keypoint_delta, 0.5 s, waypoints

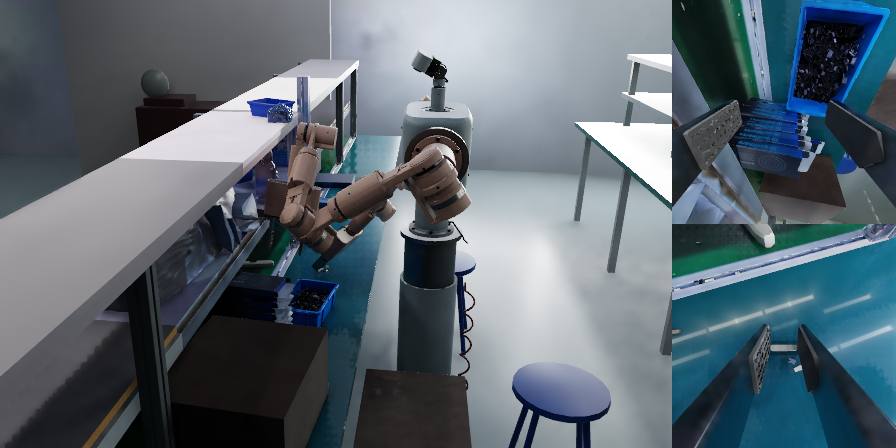R -58 846 1916, -57 76 30, 47 1 88, 26. L -143 661 1618, -16 98 -13, 98 13 -17, 82. Camera 873, 0 34 94, 100 0 0

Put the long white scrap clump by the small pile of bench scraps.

R500500500499501496503501504 L500500500
